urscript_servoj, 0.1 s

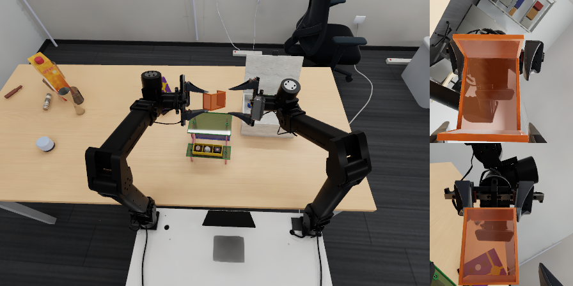R joints 23 98 66 39 -70 -50, 346 1 293, -3 100 6, 59 -3 81, 76. L joints -6 85 67 2 80 -108, 334 93 304, 5 -100 -6, 59 -2 80, 56. Camera -189 31 905, 51 3 -86, 4 -100 -2
servoj([0.4068, 1.7066, 1.1555, 0.6750, -1.2189, -0.8794]) # right
rq_move(33) # right
servoj([-0.1110, 1.4862, 1.1719, 0.0329, 1.3877, -1.8854]) # left
rq_move(93) # left

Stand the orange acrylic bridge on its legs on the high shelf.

rq_move(32) # right
servoj([-0.1111, 1.4822, 1.1714, 0.0319, 1.4011, -1.8794]) # left
rq_move(210) # left
